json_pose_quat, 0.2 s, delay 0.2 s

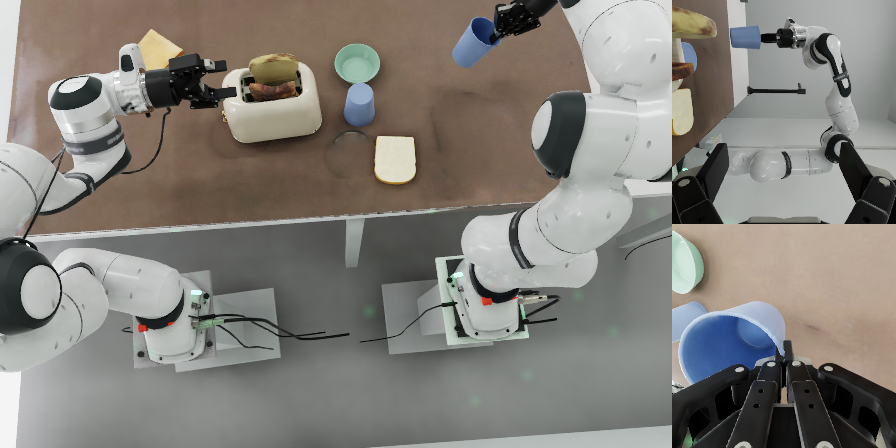R 522 -440 175, -6 44 -90, 3 -90 -44, 3. L 378 154 302, 8 -100 0, 1 0 100, 88. Camera -178 -26 1145, 27 -1 -96, -7 -100 -1
{"right": {"position": [0.522, -0.440, 0.175], "rotation": [0.225, -0.974, -0.024, 0.026], "gripper": 0.003}, "left": {"position": [0.378, 0.154, 0.302], "rotation": [0.705, 0.708, 0.031, 0.023], "gripper": 0.088}}

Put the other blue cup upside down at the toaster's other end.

{"right": {"position": [0.505, -0.374, 0.199], "rotation": [0.317, -0.948, -0.033, 0.012], "gripper": 0.000}, "left": {"position": [0.377, 0.154, 0.302]}}
